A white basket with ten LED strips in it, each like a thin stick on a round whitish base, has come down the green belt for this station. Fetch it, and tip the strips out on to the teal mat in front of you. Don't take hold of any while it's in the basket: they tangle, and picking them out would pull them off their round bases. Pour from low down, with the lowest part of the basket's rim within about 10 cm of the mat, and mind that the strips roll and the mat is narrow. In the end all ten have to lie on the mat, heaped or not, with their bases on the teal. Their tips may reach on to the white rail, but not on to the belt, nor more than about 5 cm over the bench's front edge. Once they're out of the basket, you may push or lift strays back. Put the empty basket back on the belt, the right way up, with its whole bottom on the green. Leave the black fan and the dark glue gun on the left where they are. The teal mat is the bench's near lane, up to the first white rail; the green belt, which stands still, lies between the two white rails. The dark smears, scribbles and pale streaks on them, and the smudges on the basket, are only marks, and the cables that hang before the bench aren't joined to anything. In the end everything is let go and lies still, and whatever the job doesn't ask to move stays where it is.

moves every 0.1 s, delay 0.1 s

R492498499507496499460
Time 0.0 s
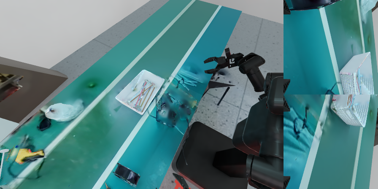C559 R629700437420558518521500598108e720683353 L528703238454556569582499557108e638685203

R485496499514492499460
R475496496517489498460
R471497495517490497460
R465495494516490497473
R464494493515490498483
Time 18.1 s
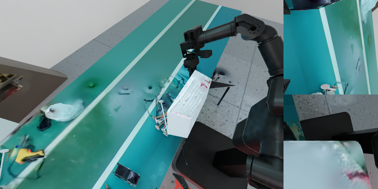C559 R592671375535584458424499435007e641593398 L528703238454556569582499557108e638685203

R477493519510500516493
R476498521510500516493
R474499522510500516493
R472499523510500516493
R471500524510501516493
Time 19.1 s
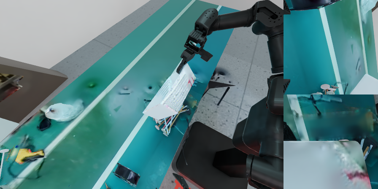C559 R565672399482598494429483432007e652585400 L528703238454556569582499557108e638685203

R473503520509500516493
R475505520509500516493
R475508519510500516493
R476510518510500516493e515517513
R477513518510500516493e513521514
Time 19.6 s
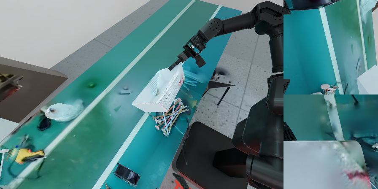C559 R552676411455589512435477427007e658587404 L528703238454556569582499557108e638685203

R477517517508500516493
R477519517509500515493
R478522519509500514493
R479525518509500513493
R488518512505500508493e496522506
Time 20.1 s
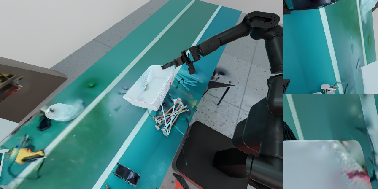C559 R539683421432569526443473423007e661597409 L528703238454556569582499557108e638685203

R488518511504500508493e494524505
R479516517507500512493
R484517514506501508493
R486523511505500506493
R480521515506500510493
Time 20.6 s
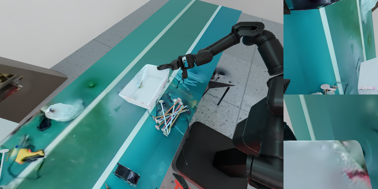C559 R532691428423555532447473420007e656608410 L528703238454556569582499557108e638685203

R482525516506500509493
R483528513505500507493
R481525514505500508493
R483523512505500507493
R488520509504500505493
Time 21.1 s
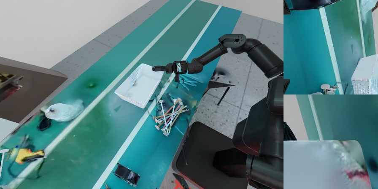C559 R523702436416539537451473417007e646623408 L528703238454556569582499557108e638685203

R490515506502500504493e491527493
R492512504502500504493e494523494
R494511503501500503493
R494509501
R495503501
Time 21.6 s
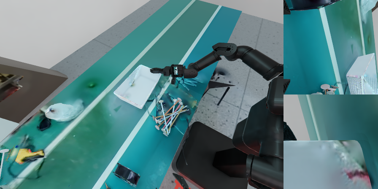C559 R519710439414534538453473416007e642634405 L528703238454556569582499557108e638685203

R497502500501500502493
R497503499
R498505499
R497503499
R497503500
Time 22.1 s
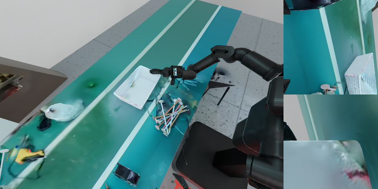C559 R519713439413533538453473416007e641637403 L528703238454556569582499557108e638685203

R497501500
R498499499
R498499499
R498498499
R498498499
R498498499
R498498499
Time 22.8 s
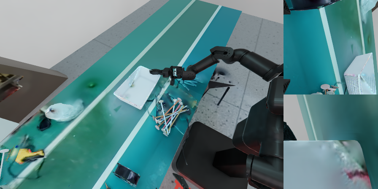C559 R518714439413532538453473416007e640638402 L528703238454556569582499557108e638685203

hold
hold
hold
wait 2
R500500500500500500538
R500500500500500500538
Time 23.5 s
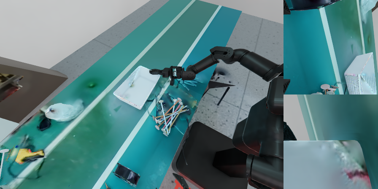C559 R518714439413532538453473416010e640638402 L528703238454556569582499557108e638685203

R501501500500500500533
R501502500500500499515
R501502500
R501502500
hold
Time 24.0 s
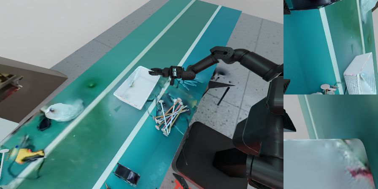C559 R518713439413532538453473416045e640637403 L528703238454556569582499557108e638685203

hold
R502489503
R503477506
R508459511
R514452512
R521450514
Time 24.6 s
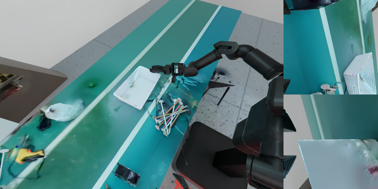C559 R520704441413533538453473416045e645630406 L528703238454556569582499557108e638685203

R525452514
R527459512
R527463511e541483511
R517479507e527494507
R505490504
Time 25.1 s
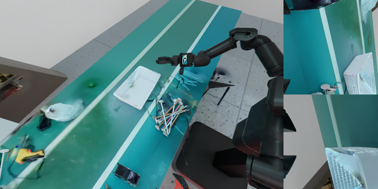C559 R533685446413533538453474416045e661617413 L528703238454556569582499557108e638685203

R499498498
hold
hold
hold
hold
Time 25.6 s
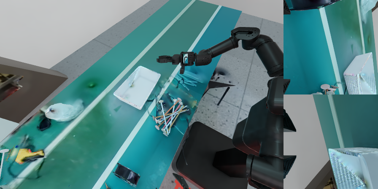C559 R533684447413532538453473416045e663617414 L528703238454556569582499557108e638685203

hold
hold
hold
hold
hold
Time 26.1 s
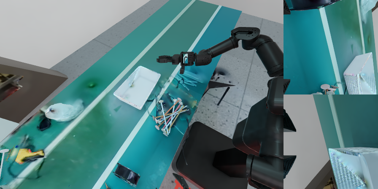C559 R533684447413532538453473416045e663617414 L528703238454556569582499557108e638685203

hold
hold
hold
hold
hold
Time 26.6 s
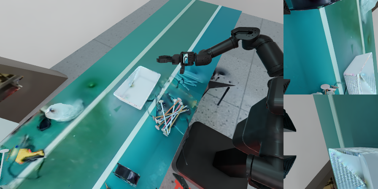C559 R533684447413532538453473416045e663617414 L528703238454556569582499557108e638685203

done
